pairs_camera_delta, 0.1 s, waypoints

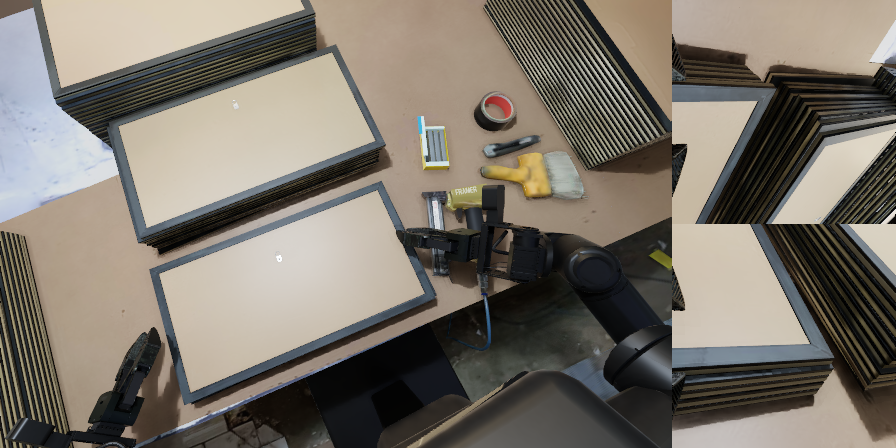R 159 22 745, -72 -14 67, 69 -9 72, 44. L -389 229 663, 6 -76 65, 73 -41 -55, 44. Camera 803, 0 -24 -97

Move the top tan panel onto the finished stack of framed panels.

R: position x=-8 y=+1 z=-2 rotation rx=-0.1 ry=-0.9 rz=-0.3 grip=-1 | L: position x=-2 y=+1 z=+4 rotation rx=+1.0 ry=+2.0 rz=-1.1 grip=-1
